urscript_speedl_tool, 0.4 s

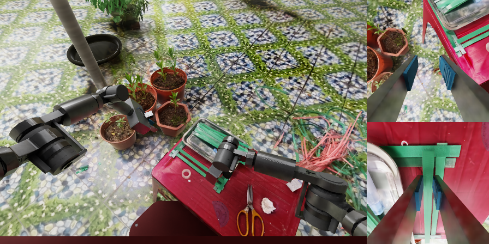R 149 784 272, 0 100 0, -63 0 -77, 15. L -147 695 483, 42 89 19, 41 0 -91, 35. Base. Camera 815, 0 81 59, 100 0 0

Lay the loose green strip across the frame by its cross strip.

speedl(in_tool([0.000, 0.002, 0.017, 0.00, 0.00, 0.00]), a=5) # right
rq_move(222) # right
speedl(in_tool([0.000, 0.000, 0.000, 0.00, 0.00, 0.00]), a=5) # left
rq_move(133) # left
set_base([0.000, 0.000, 0.000])
